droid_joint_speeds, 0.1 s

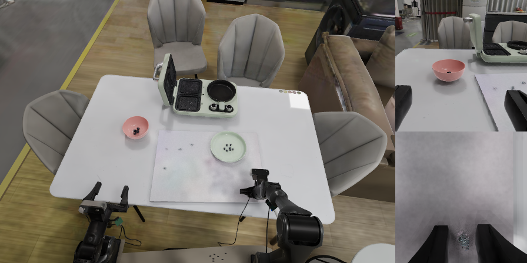R joints -1 91 -35 4 21 -4, 280 -280 21, 27 2 -96, 3 -100 -1, 22. L joints -5 -2 3 3 6 -3, 183 288 193, 100 -3 -7, -3 -100 -2, 84. Camera -99 -29 1029, 56 3 -83, 9 -100 3

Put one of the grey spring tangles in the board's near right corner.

[0.10, -0.29, -0.19, -0.12, 0.50, 0.19, 0.54, 0.00, 0.00, 0.00, 0.00, 0.00, 0.00, 0.00]
